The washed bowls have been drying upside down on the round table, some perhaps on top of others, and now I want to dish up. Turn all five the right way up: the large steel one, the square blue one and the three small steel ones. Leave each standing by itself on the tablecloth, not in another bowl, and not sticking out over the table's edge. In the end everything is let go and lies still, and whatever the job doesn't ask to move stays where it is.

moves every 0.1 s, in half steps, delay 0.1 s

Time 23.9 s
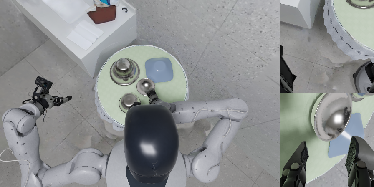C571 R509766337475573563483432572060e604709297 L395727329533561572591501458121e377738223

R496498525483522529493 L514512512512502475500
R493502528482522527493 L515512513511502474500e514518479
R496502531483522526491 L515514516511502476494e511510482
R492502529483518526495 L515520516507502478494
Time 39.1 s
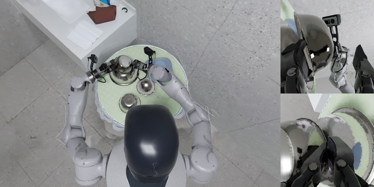C571 R484770395429543556557581511000e579752299 L460753384585489551498401483064e404761273

R496492501 L497486503499498499500
R496492501 L499488501
R496492501 L497490503
R496492501 L496492501
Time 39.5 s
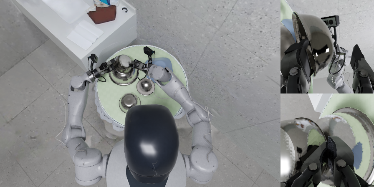C571 R483770395429543556557581511000e578752299 L461751384585489551497401484060e404761273

R499494501 L496494501
R499494501 L496496501
R499496501 L496496501
R499496501 L496496501
L496498501
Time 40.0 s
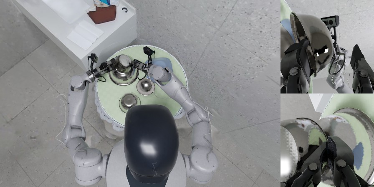C571 R483769395429543556557581511000e578752299 L461750384585489551497401484060e404761273

hold
hold
hold
L507492502497498497489
L515484505493498495489
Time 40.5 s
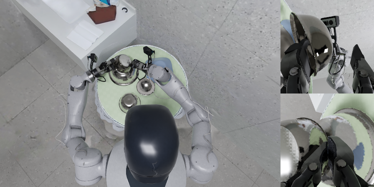C571 R483769395429542556557581511000e578752299 L460750385585489552497401484058e404761273

L518486502496500496493
L523486501499500499490
L527486503496500501491
L523488501497502500494
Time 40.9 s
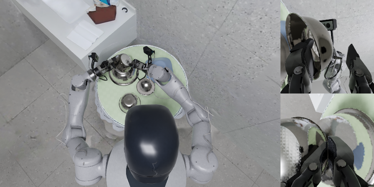C571 R483769395429542556557581511000e578752299 L463747386584490554496401488044e405761274

L523490501497502500490
L527494503496500501491
L527498503494500503479
L523504501490502504483
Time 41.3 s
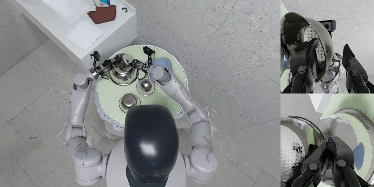C571 R483769395429542556557581511000e578752299 L467745386584492554496400491030e405761275

L520506501488502505473
L518502502491500505482
R507500502 L520496501496500504488
R513500502 L523490501497502503489
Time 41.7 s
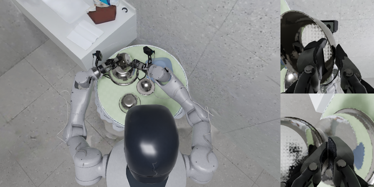C571 R483769395429542556557581511000e578752299 L470745387584497555499400497011e406760276

R517500504 L525486501499502501490
R514502503 L520490501500500500492
R517498504 L521484500500500503492
R522496504 L520478501498502504492
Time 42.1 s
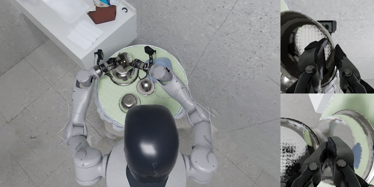C571 R485769396429542556557581511000e580752299 L473743388584499555500400499009e407760277

R528492507 L521470500501502504492
R527494505 L518474499501502504492
R522494504 L518478499500502506492
R517496504 L516484499
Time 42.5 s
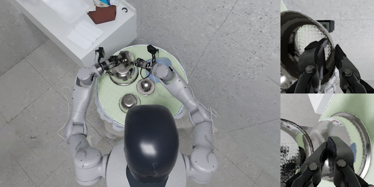C571 R489767397429542556557581511000e582751298 L476738388584503555503400499009e407758280

R539476507 L516458499499500514492
R563458513 L518436499498500524492
R553466514 L511438498504502516492
R522488507 L504476499
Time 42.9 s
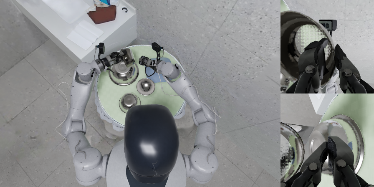C571 R496762398429542556557582511000e586749298 L478730388583512554514401501008e406754284

R501504499 L503506500
R501504499 L503504500
R501504499
R501504499
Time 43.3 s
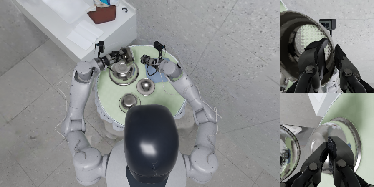C571 R498761398429542556557581511000e588748298 L479729388583513554515401500008e406752285

R501504499
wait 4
R510498496502500496516 L503502497503502503493
R522494491503500492516 L504502496504504504493
R529490490505498490514 L503500494505506506493
R530490491505498490500 L499502496507506507493
R529490493505500490500 L500502497507504507493
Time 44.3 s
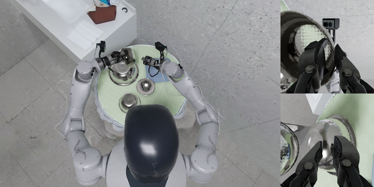C571 R502760396430545556561578513016e591747297 L480729387585514551518402497008e405751285

R527490491506498492500 L502502496505504506493
R527490491506498492500 L503500494505504506493
R527492494506500492500 L500502497505504506493
R526490493505498493514 L502502496505504506493
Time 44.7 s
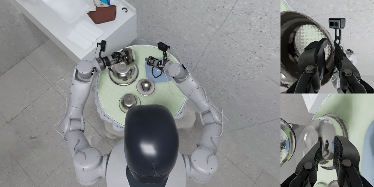C571 R507759395432547557565574516016e596745295 L481730386586516549522403492008e405750286

R527492491503498492514 L500504494505504506493
R529490493505500493509 L502504493507504507493
R527490491505500493500 L503504494507504507493
R529490490505498493500 L505504493505506506493
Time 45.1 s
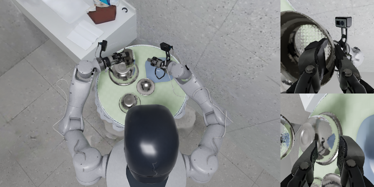C571 R512757393434549557568571519030e600743294 L481731385586518547526404488008e404749286

R530490491506498492500 L503504492505506506493
R530490491505500490500 L502504493507504507493
R526492493505500493500 L503504494505504506493
R524490494503498494513 L505502493505506506493
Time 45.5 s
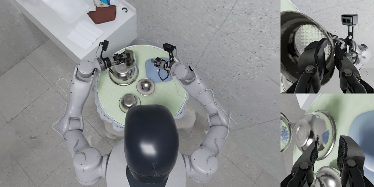C571 R517756390436551558572566521030e604742292 L483732383587520544530406483008e404748286

R527492491503498494513 L505504493505504506493
R529488493505500493508 L503506492505504506493
R529488493505500493500 L505506490507506507493
R529488493505500493500 L505506490507506507493
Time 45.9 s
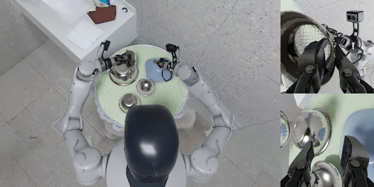C571 R522754388438552558574563523042e608740289 L484733381588522542533408478008e403747286

R529490490505498493500 L506504492507504507493
R529490490505498493500 L505506490505504506493
R526490493505500493500 L505502490505504506493
R526490493505500493513 L503504492505504506493
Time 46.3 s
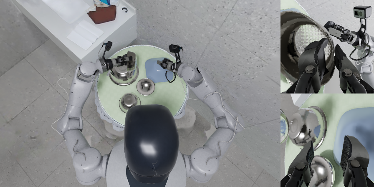C571 R528753386439554559577559525042e612738287 L485734379588525539537411474008e403747287

R527490491505498493513 L508504490507506505493
R530490491505498493508 L508506490507506507493
R529490493505500493500 L506504489507506507493
R527490491505500493500 L508502488507506507493
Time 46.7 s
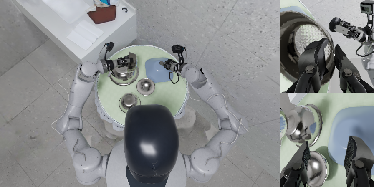C571 R533751384441555559579555528054e615736284 L487735378589527537539414469008e403746287

R529488490503500494500 L506506489505504506493
R530488491503500494500 L508504488507506505493
R527488494506500495500e510500488 L505506490505504506493
R524488494506498495512e509500486 L505508490505504506493
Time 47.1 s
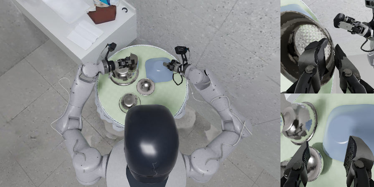C571 R538750382443556560581551529054e618734281 L489736375589529535541417464008e402746287

R524490491503498494512 L508504488505506506493
R530488491503500494508 L508506488505506506493
R530484491505500493500 L508504488507506507493
R530486491505500493500 L508506488507506507493
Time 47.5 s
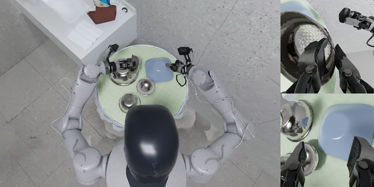C571 R543748380445557560583547531065e621734278 L490738373589532532544420459008e402746287

R529486493506498495500 L508504488507504507493
R529488493506498495500 L508506488505504506493
R527488494503500494500 L506504489505504506493
R526488493503500494512 L506504489505506506493
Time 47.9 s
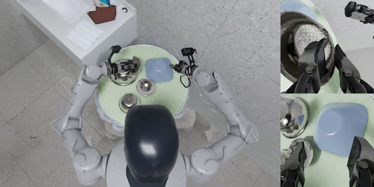C571 R548747378446558561584543533066e623732275 L492739371589535531546424455008e402745287

R527486491505500493512 L509504486505506506493
R530486491505500493508 L510506488505506506493
R529486493506500495500 L509506486508506506493
R529486493506500495500 L509504486508506506493
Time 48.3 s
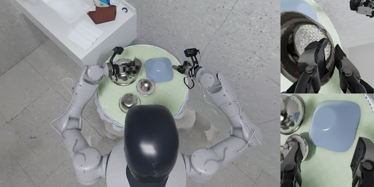C571 R553745376448559562585539534077e626730272 L494740368588537528547427450008e402745287

R530488491505500493500 L509504486505504506493
R530488491505498493500 L509506486505504506493
R526486493505498493500 L508504488505504506493
R527488494505500493513 L508506488505506506493
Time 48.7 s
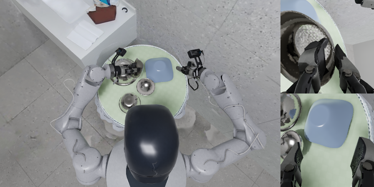C571 R558744374450560562587534536077e628728268 L496741366588540527548432445008e402745287

R527486491505500493513 L508506488507506507493
R530486491505500493509 L509506486507506507493
R529486493506500495500 L511504485505506506493
R530488491505500493500 L509504486505506506493
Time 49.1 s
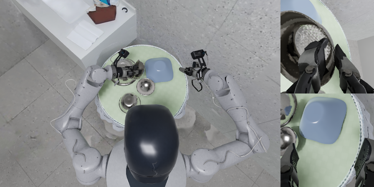C571 R563742372452561563588530538090e630726264 L498742363587543525549436441008e402744287

R529488490505498493500 L509504486507506507493
R529486490505498493500 L512504486507506507493
R526488493503500494500 L510504488507504505493
R524488494505500493514 L511504485506506503493
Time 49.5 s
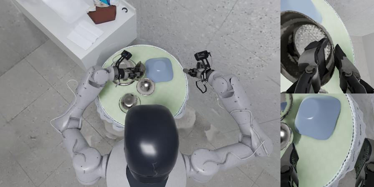C571 R569741370454561564588525539090e631725261 L499744361585546524550441437008e402744288

R526488493505500493514 L512506484505506506493
R530486491505500493509 L511508485505506506493
R530486491506498492500 L512504484505506506493
R530486491506498492500 L513506485505506506493
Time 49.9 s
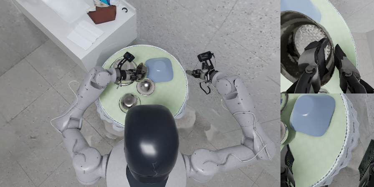C571 R574739368456562565589520541103e633723257 L501745358584549523550445433008e402744288

R530486491505500493500 L513506485507506507493
R530486491505500493500 L512506484507506507493
R526488493505500493500 L511502485507506505493
R526488493505500493517 L512502486506506503493
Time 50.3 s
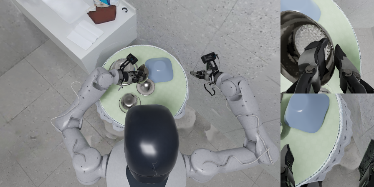C571 R579737366459562566589515542103e634721253 L503746356583552522550451429008e402743289

R527488491506498492517 L513504485505506506493
R529486490506498492511 L515506484505506506493
R529486490506500492500 L514504482505506506493
R530486491508500490500 L512506484505506506493
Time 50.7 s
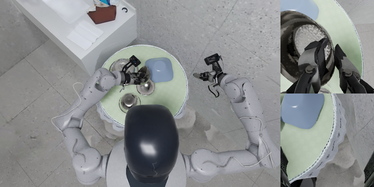C571 R584736364461563567589509544120e635720250 L506747353581554521549455425008e403743289

R530486491508498490500 L513504485507506507493
R529486493506498492500 L513506485507506507493
R524488494505500493500 L512502486506506503493
R514492498 L514506482505508506493
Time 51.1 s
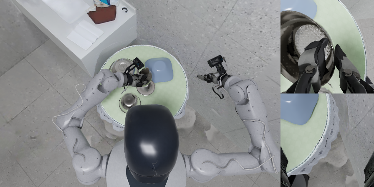C571 R589734362463563569589502545120e635718246 L508749350579557520548461421008e404743290

R506494500 L515508478508508509493
R501494501 L521508475509510510493
R501494501 L521508475509510510493
L519508477510510508493
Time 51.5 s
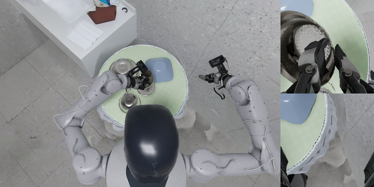C571 R590734362464563569589501545120e635718245 L510750347577561519546467418008e405742291

L518508475510508508493
L518510475509508510493
L520508474509510510493
L519508477508510509493
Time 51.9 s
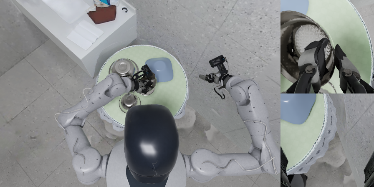C571 R591733362464562570589501545120e635718245 L514752342573565519543477413008e406742293

L516508480508510509493
L518508478508510509493
L519508477509510510493e505480512
L519510477509510510493e505478514
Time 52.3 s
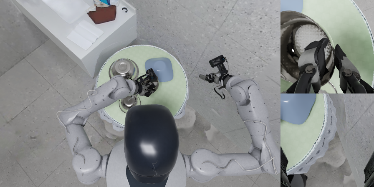C571 R591733362465562570589501545120e635718245 L517754338570569518538485409008e409740295

L517510477509510510493
L515508481508508509493
L516508480508508509493
L516510480509510510493
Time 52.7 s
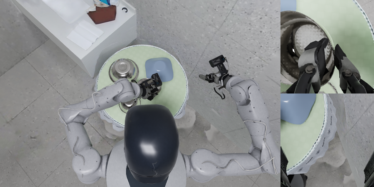C571 R591733362465562570589501545120e635718245 L520756335566573518534492406008e410738297

L518510475511510512493
L518510475512510510493e511474515
L514506482508508506493e504474513
L509510486507508507493
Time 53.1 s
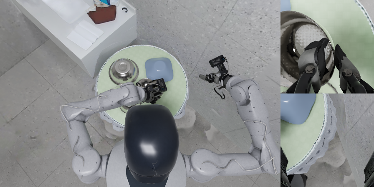C571 R591733362465562570589501545120e635718245 L524758330562576520528503404008e413735300

L511516485508508509493
L516518480509510510493
L516518480509510510493
L514514482508510509493e512476513
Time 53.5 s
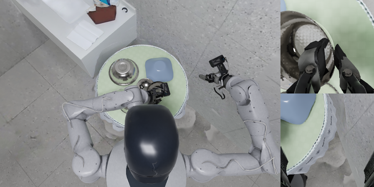C571 R591733362465562570589501545120e635718245 L526761328557579521522510403008e415732301

L512518484507510510493e511472512
L511520485509508510493
L511522485509508510493
L512524484509510510493
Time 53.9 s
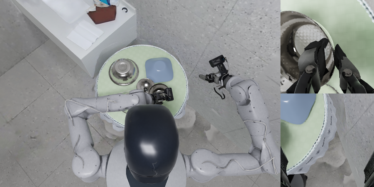C571 R591733362465562570589501545120e635718245 L528765325553582523515517403008e418728304

L513520485508510509493
L511522485507508510493e517478509
L508522488508508509493e515476511
L508522490509508510493
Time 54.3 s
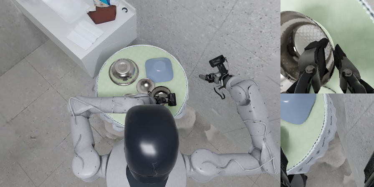C571 R591733362465562570589501545120e635718245 L530770322549584524508524403008e422727305

L509522489508508509493
L509518489507508507493
L505514493505506506493
L504514496504504504493e510482505
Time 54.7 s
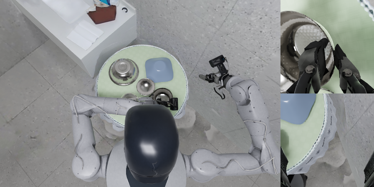C571 R591733362465562570589501545120e635718245 L532773320545585527502529404008e425724307

L504516496504504504493e508480506
L503514497504504504493
L503514497503504503493
L501512499503502503493
